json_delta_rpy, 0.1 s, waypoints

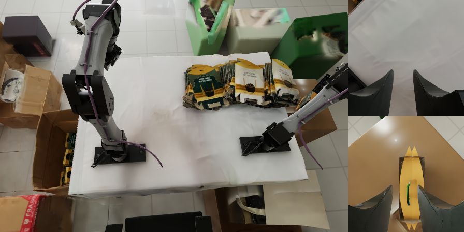R 288 -719 -57, 55 -51 -66, -68 -74 0, 35. L 303 325 211, 17 41 -90, 78 -61 -13, 28. Camera -225 132 872, 41 -6 -91, -8 -100 3

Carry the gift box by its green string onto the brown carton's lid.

{"right": {"position": {"x": 0.2, "y": -0.7, "z": 8.0}, "rotation": {"roll": 0.1, "pitch": 0.2, "yaw": 0.1}, "grip": 0.42}, "left": {"position": {"x": -0.5, "y": -0.1, "z": 0.1}, "rotation": {"roll": 0.3, "pitch": 0.0, "yaw": -0.3}}}
